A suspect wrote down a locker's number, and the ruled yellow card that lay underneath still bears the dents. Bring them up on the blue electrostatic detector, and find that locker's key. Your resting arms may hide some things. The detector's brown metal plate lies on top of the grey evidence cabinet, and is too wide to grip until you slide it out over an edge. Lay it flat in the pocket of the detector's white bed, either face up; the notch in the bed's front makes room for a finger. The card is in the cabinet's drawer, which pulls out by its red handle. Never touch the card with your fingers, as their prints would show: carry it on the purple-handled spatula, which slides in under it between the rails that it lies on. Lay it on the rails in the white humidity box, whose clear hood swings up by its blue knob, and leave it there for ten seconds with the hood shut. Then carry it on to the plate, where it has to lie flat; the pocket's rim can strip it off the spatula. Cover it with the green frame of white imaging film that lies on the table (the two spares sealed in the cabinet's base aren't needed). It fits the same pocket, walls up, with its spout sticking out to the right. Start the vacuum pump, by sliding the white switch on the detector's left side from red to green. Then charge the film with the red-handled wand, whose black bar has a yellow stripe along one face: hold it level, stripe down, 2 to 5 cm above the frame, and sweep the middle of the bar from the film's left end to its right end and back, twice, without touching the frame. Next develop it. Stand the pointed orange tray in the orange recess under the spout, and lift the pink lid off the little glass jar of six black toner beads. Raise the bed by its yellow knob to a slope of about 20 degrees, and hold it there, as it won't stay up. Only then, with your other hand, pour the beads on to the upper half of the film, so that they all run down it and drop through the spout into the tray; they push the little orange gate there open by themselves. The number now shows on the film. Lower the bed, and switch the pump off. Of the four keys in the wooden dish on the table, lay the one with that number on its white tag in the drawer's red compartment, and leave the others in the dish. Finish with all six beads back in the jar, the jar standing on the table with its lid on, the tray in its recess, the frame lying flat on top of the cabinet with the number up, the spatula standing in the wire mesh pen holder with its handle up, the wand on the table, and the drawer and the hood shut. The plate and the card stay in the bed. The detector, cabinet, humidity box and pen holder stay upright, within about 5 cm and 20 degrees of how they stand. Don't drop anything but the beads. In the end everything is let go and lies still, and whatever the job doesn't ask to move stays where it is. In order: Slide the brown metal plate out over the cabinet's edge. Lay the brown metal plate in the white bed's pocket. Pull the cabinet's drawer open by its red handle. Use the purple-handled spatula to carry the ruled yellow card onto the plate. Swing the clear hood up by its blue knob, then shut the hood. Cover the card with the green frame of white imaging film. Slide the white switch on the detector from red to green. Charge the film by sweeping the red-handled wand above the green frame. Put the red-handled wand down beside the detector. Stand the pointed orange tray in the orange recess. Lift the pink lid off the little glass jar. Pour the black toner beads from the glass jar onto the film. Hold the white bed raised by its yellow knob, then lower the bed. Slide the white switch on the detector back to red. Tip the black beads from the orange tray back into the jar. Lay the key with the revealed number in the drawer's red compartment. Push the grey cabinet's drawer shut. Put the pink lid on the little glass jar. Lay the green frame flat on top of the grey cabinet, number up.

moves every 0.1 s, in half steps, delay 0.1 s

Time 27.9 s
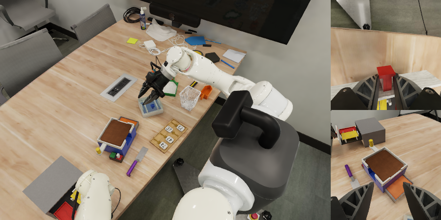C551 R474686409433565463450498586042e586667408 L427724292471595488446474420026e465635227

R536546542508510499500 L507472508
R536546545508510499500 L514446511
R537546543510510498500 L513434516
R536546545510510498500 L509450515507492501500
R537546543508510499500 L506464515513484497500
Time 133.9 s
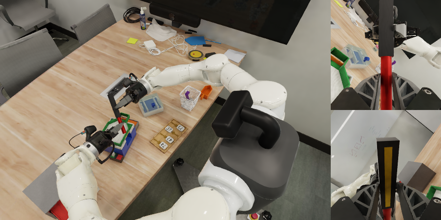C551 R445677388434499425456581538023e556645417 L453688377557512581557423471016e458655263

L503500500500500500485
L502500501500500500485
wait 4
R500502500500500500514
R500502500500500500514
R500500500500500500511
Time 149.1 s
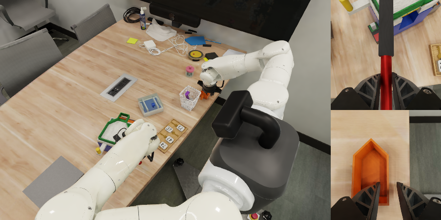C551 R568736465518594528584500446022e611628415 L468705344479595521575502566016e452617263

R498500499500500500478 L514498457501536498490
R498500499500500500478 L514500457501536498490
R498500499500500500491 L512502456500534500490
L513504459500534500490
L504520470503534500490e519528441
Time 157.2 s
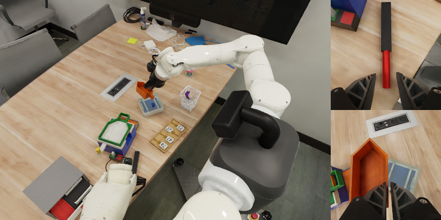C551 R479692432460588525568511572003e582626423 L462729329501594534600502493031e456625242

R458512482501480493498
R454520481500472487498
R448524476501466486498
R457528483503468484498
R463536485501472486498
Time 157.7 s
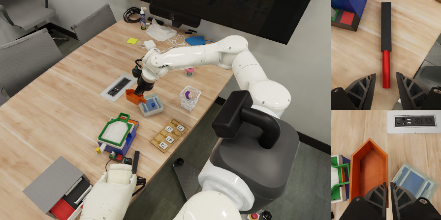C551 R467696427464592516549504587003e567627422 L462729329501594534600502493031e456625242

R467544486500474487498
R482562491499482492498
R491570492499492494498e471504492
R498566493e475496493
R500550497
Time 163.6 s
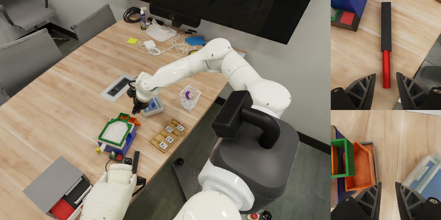C551 R465717418471594518544497590018e554628419 L462729329501594534600502493031e456625242

R539476541504520501505
R536478542504518501500
R534484540505516504500
R542490547503514503500
R547494551504514501500
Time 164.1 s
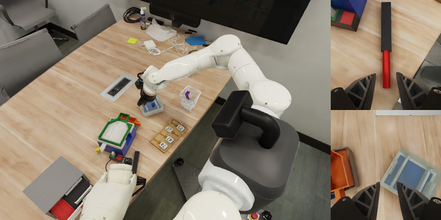C551 R474713429472592526558494581022e563626422 L462729329501594534600502493031e456625242

R547496551504512501506
R547498551503510503506
R547498553503510503500
R529498531502506501500
R527498530502506501500
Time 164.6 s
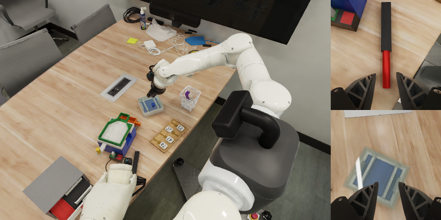C551 R486712443475591532567492574028e575625423 L462729329501594534600502493031e456625242

R536498542502508504500
R548500555503510503500
R530500532502506501500
R529498531502506501505
R537498543503508503505
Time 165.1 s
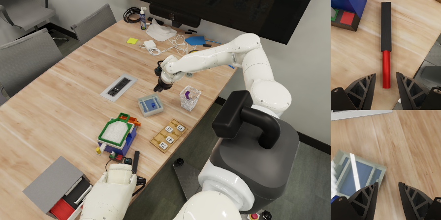C551 R495712452476590536572492569029e583625423 L462729329501594534600502493031e456625242

R548498555503510503500
R529498534503506503500
R530498537503508503500
R536500545502508504500
R548500555503512503500
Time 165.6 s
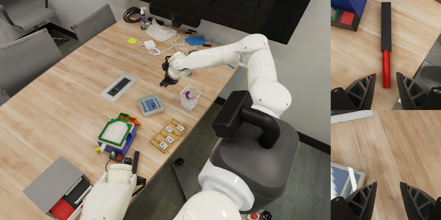C551 R504712463476589540577492563032e589625422 L462729329501594534600502493031e456625242

R532500534502508501500
R529500534502506501505
R539500544503508503505
R551502554503510503500
R532502534503506503500
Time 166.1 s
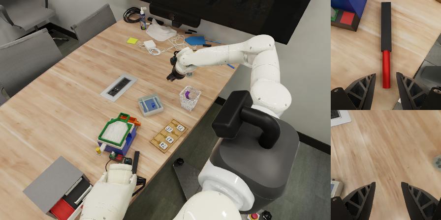C551 R515712475478587544582492556037e595625421 L462729329501594534600502493031e456625242

R531500535503506503500
R537500543502508504500
R552500557503512503500
R532502534502508501500
R529502534503508503500
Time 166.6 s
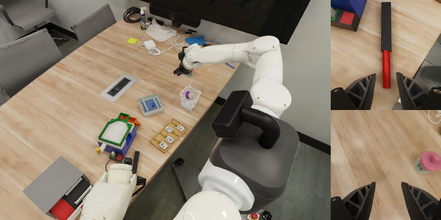C551 R525712486480585548586493550037e600626420 L462729329501594534600502493031e456625242

R539500544505510504500
R551500554505514504500
R545500552505516507505
R540500545507518508505
R535502536507516508500
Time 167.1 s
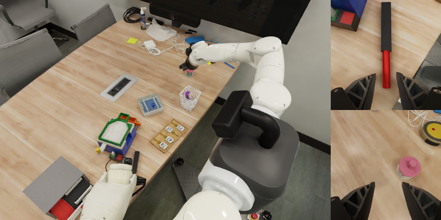C551 R535712498482582554592495539040e602626419 L462729329501594534600502493031e456625242

R521502522505510504500
R518502519503508503500
R515500520503510505500
R515502517503510505500
R511502512503508503500
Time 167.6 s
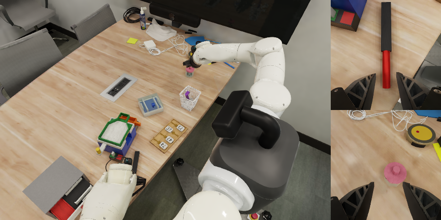C551 R540712505484579559596498529041e603627419 L462729329501594534600502493031e456625242

R510502510503506503500
R508500509
R507502508500504503500
R507500508
R505500507502504501500
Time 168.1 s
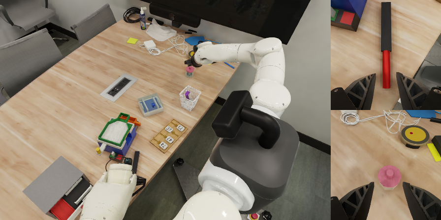C551 R543712507486577562597499524041e603627419 L462729329501594534600502493031e456625242

R503500505503504503500
hold
hold
hold
hold
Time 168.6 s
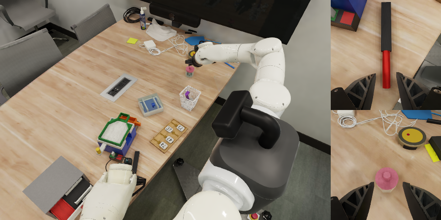C551 R544712508486576563598500521041e602627419 L462729329501594534600502493031e456625242

R495524516500506500500
R491544537500512500500
R491552539498510499500
R495544537500508497500
R500526523
R498522519
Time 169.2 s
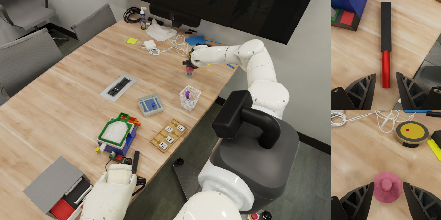C551 R542721516491577563599500514041e590631422 L462729329501594534600502493031e456625242

R498524522
R499520514
R501508506500500500460
R500502503500500500460
R497500500500500500473
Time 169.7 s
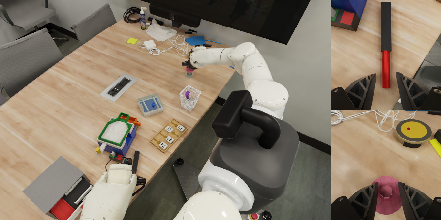C551 R543725519492577564599500513021e584634422 L462729329501594534600502493031e456625242

R497500500500500500485
R497500500500500500485
R498500499500500500485
R498476499
R498450499
R497458503
R495484503
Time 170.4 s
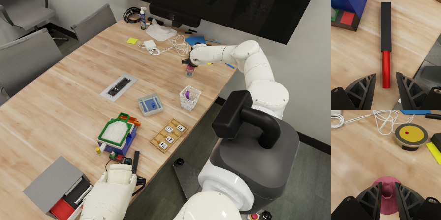C551 R543720519492577564599499513015e586632422 L462729329501594534600502493031e456625242

hold
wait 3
R474498484499496502490
R448498466499492502490
R437498460499490502490
R441500462500492500490
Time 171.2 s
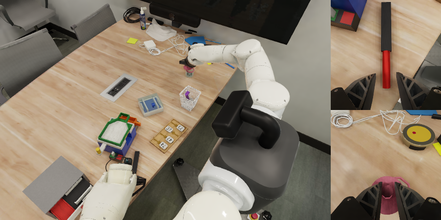C551 R536719515490577563599500516015e587631423 L462729329501594534600502493031e456625242

R439500461
R439502461499494502490
R451526468499494502490
R466544478500494500490
R475550480
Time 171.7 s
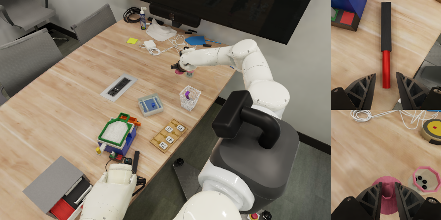C551 R522722506486577562598500522015e583632423 L462729329501594534600502493031e456625242

R492526491
R497524497
R500528500
R500530497
R501524498
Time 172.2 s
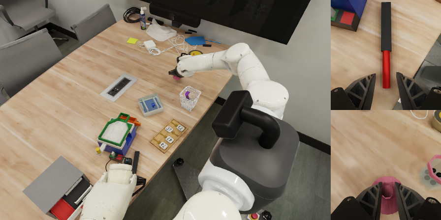C551 R520730504485577562597500523015e578636423 L462729329501594534600502493031e456625242

R500518500
R500514500500498500490
R500512500
R502512501
R500510500
